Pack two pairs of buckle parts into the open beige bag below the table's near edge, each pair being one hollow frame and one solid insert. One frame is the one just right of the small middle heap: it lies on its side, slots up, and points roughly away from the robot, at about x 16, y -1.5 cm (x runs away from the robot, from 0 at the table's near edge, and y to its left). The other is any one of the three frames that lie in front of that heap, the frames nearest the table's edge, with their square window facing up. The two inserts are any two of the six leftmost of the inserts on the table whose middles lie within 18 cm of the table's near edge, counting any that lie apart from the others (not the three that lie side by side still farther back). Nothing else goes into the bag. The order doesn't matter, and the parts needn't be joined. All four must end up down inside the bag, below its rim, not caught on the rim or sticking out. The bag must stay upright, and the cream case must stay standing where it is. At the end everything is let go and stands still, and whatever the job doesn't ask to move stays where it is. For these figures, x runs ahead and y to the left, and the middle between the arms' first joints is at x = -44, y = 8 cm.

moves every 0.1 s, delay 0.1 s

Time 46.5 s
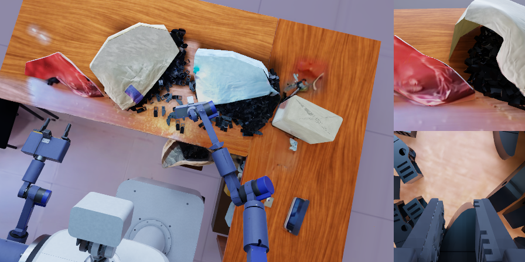C583 R489822316494595531599500517014e538739221 L354768291523533592597502475082e318758139

R500486500
R500492500
hold
hold
hold
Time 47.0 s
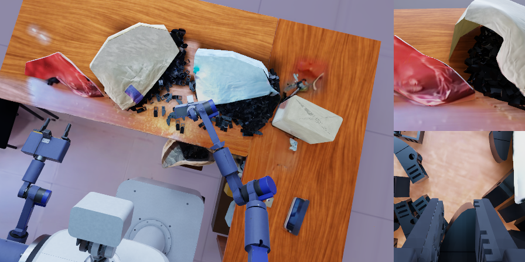C583 R488818317494595531599500517014e539739220 L354768291523533592597502475082e318758139

R499502497e500503498
R496508490500501499500e498510493
R493516480501501497500e495519485
R489520471502502496500e494527477
R487521464503504495500e491532470
R487519460504505495500e489535464
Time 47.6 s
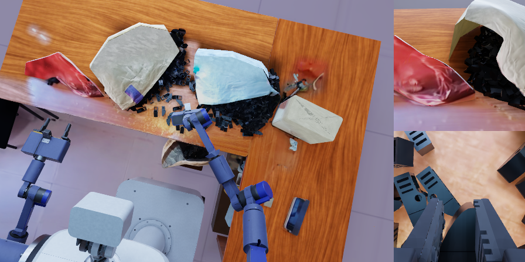C583 R485826305502594534599494512014e537749210 L354768291523533592597502475082e318758139

R488515457506506496500e488536457
R490508457508509497500e487535452
R493501457508511497500e485532449
R498495458509512498500e485528448
R502489461510514500500e487523448
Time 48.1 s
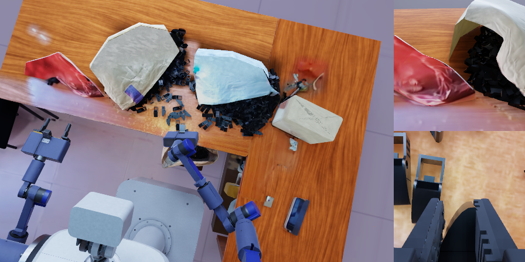C583 R481827283515587546599488492014e531766186 L354768291523533592597502475082e318758139

R507485463509514500500e487518450
R510484467508514500500e487513455
R511485473507512500500e489509463
R509488480505509500500e493506472
R506493488503506500500e496503484
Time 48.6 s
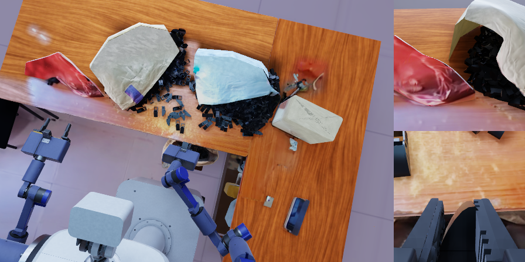C583 R486819267527580554594491467014e525773166 L354768291523533592597502475082e318758139

R502498495e499501493
hold
hold
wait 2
R497504501500498501500e502500501
R489514502498495501500e504499506
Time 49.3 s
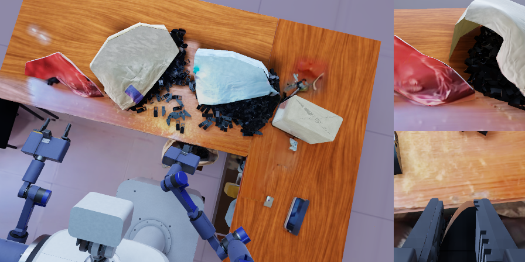C583 R486819266527580554593492465014e525774163 L354768291523533592597502475082e318758139

R479527503495490502500e505498513
R473539502492487503500e509496519
R472549500491486503500e511495524
R476555498490485504500e513493526
R484557495489486505500e514492528
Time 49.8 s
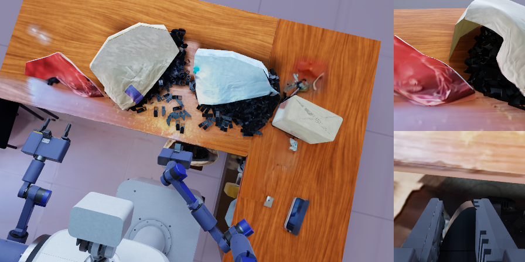C583 R472842266509588546599495490014e529771173 L354768291523533592597502475082e318758139

R494556495488490505500e514490529
R505553496489493504500e513488530
R514548499491496504500e514487529
R522541502492499504500e513487526
R527532506494501503500e512488523
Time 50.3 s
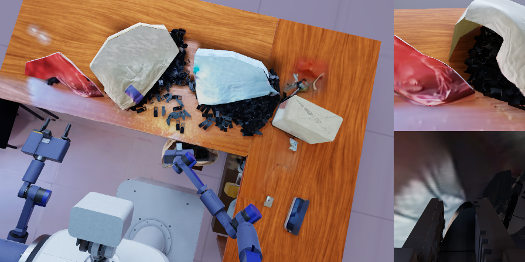C583 R475870264496596528600503503014e536766187 L354768291523533592597502475082e318758139

R528524508496503502500e510489519
R523516508497503501500e507492514
R514508505e504495508
R505502502e503498502
hold
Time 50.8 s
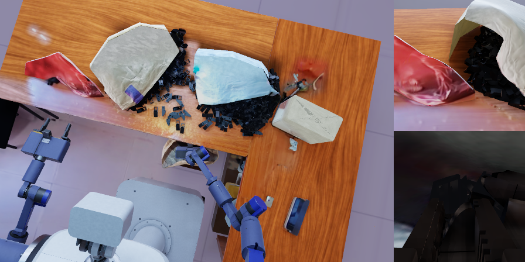C583 R485878267496597524600505499014e540762194 L354768291523533592597502475082e318758139

hold
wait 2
R501500500500500500520
R500500500500500500520
R500500500500500500510
hold
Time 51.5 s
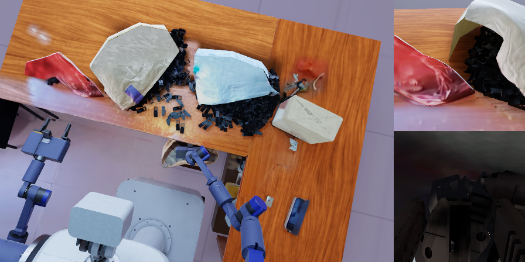C583 R485878267496597524600505499033e540762194 L354768291523533592597502475082e318758139

hold
hold
hold
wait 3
R497498499e500501498
R487492496501499500500e497505493
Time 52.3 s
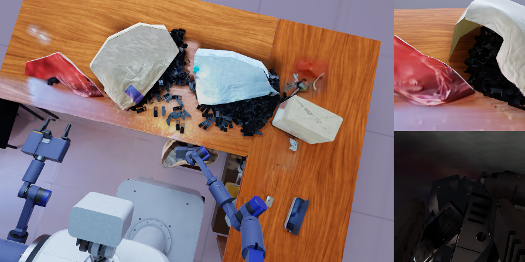C583 R485877267496597524600505499033e539762193 L354768291523533592597502475082e318758139

R478483494503497499500e494508486
R472474493505497497500e491511481
R473465494507499496500e488513477
R478455498508501496500e486514473
R487448502510505495500e485513470
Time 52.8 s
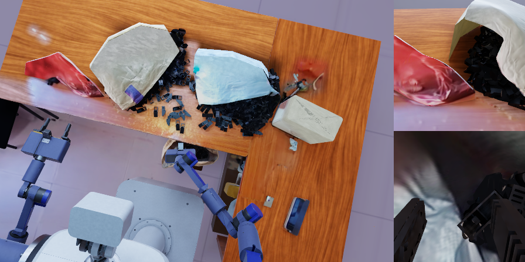C583 R472861265501594534600499502033e535768183 L354768291523533592597502475082e318758139

R498443505512509495500e485512470
R509442504511511495500e487510470
R518445503510513496500e488508473
R522452501509514497500e490506476
R521464498507511498500e492504482
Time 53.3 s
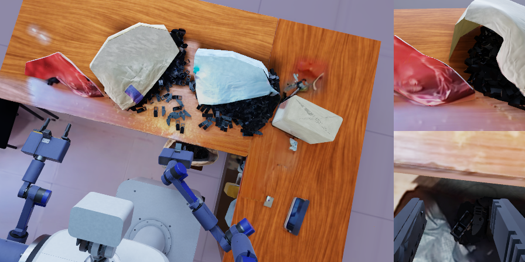C583 R478831267518584550597491479033e528772170 L354768291523533592597502475082e318758139

R513479498504507499500e496502489
R505493499501503499500e498501497
hold
hold
hold
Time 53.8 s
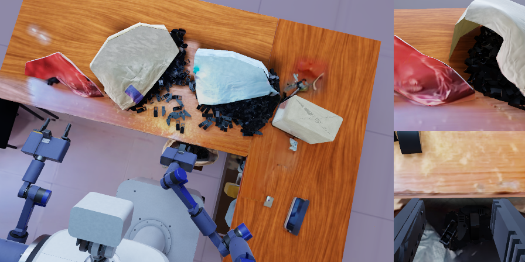C583 R482825267522582552596491473033e526773166 L354768291523533592597502475082e318758139

hold
hold
hold
hold
hold
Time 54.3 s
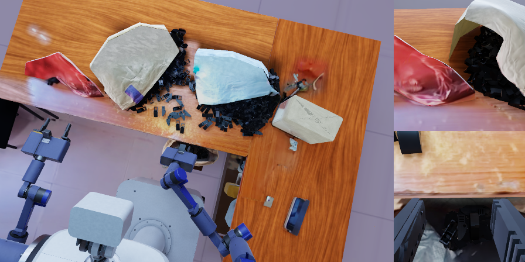C583 R482825267522582552596491473033e526773166 L354768291523533592597502475082e318758139

hold
hold
hold
hold
hold
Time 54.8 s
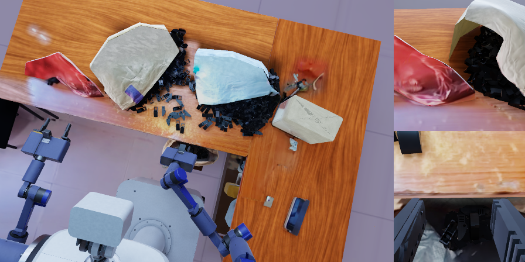C583 R482825267522582552596491473033e526773166 L354768291523533592597502475082e318758139

done
